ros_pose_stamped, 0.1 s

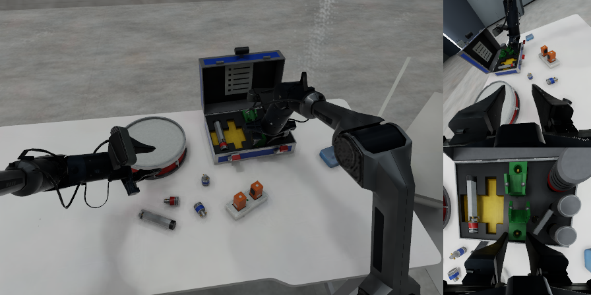R 475 -174 69, 25 16 -96, 11 -98 -13, 32. L 350 120 158, 44 -77 -46, -88 -29 -37, 50. Camera -107 13 723, 65 -8 -76, -10 -99 2
right_pose: {position: {x: 0.4753, y: -0.1737, z: 0.0688}, orientation: {x: -0.988, y: -0.048, z: -0.129, w: 0.073}}
right_gripper: {position: 0.0319}
left_pose: {position: {x: 0.3502, y: 0.1195, z: 0.1576}, orientation: {x: 0.631, y: -0.574, z: 0.496, w: 0.160}}
left_gripper: {position: 0.0503}

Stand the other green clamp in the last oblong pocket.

right_pose: {position: {x: 0.4763, y: -0.1741, z: 0.0647}, orientation: {x: -0.987, y: -0.052, z: -0.130, w: 0.072}}
right_gripper: {position: 0.0000}
left_pose: {position: {x: 0.3503, y: 0.1196, z: 0.1577}, orientation: {x: 0.632, y: -0.574, z: 0.496, w: 0.160}}
left_gripper: {position: 0.0511}
